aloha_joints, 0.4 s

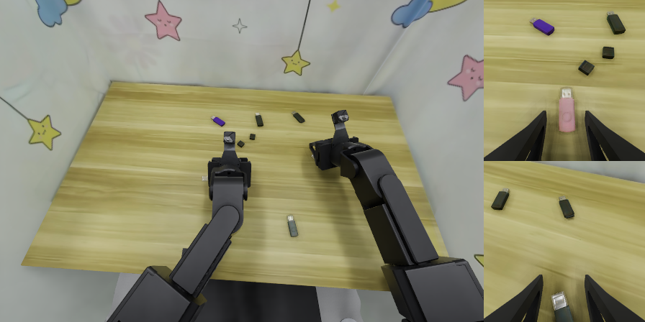R joints 1 16 7 -99 -17 5 46, 543 -211 43, 73 19 -65, 24 -97 -1, 44. L joints -1 2 -35 95 -7 33 -48, 501 40 24, 75 0 -67, -2 -100 -2, 42. Torso joints 60. Base. Camera 217 23 547, 48 -3 -88, -3 -100 1
[-0.022, 0.033, -0.605, 1.652, -0.120, 0.578, -0.840, 0.42, 0.014, 0.276, 0.125, -1.720, -0.296, 0.079, 0.810, 0.44, 0.060, 0.000, 0.000, 0.000]

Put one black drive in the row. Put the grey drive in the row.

[0.128, 0.054, -0.637, 1.568, -0.073, 0.590, -0.864, 0.42, 0.101, 0.382, 0.105, -1.775, -0.385, 0.193, 0.762, 0.44, 0.060, 0.000, 0.000, 0.000]
